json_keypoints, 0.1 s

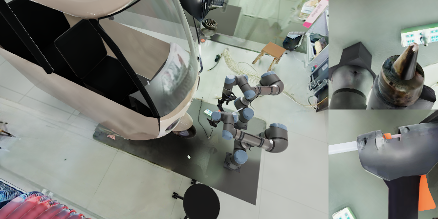R 300 -97 573, -17 19 -97, 75 66 0, 64. L 285 9 506, -27 -49 -83, 88 -47 -1, 57. Camera 517 887 1934, 19 -46 -87, -93 -37 0
{"right": {"points": [320.4, -120.6, 689.3, 268.7, -125.1, 573.2, 331.5, -69.4, 573.4]}, "left": {"points": [317.7, 67.6, 605.5, 319.0, -9.4, 505.9, 251.4, 26.6, 506.6]}}

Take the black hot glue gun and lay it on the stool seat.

{"right": {"points": [319.5, -206.5, 684.4, 270.0, -214.0, 567.6, 331.1, -156.5, 568.1]}, "left": {"points": [313.0, 95.7, 605.9, 300.5, 27.3, 506.4, 267.3, 43.1, 506.5]}}
